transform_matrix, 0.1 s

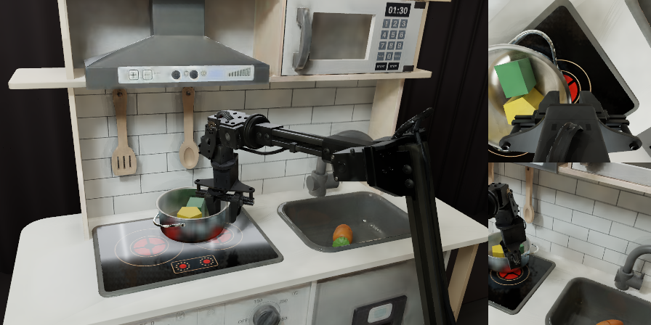R 378 94 50, 10 -10 -99, -66 -75 1, 23. Camera -188 336 384, 84 -40 -37, -42 -91 4
matrix: 0.741 -0.664 0.097 0.378 -0.656 -0.748 -0.103 0.094 0.141 0.013 -0.990 0.050; gripper: 0.023

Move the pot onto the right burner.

matrix: 0.743 -0.662 0.099 0.378 -0.655 -0.749 -0.101 0.094 0.141 0.011 -0.990 0.047; gripper: 0.022
